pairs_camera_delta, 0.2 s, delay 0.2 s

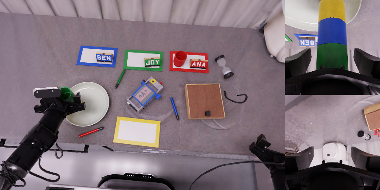R 403 157 553, 41 -38 83, -84 -51 19, 84. L -281 7 676, -6 -49 87, -100 6 -4, 81. Camera 762, 1 -35 -94

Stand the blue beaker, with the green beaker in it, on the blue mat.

R: position x=+0 y=+0 z=+0 grip=+1 | L: position x=+0 y=+1 z=+2 rotation rx=-0.3 ry=+0.1 rz=+0.0 grip=-68
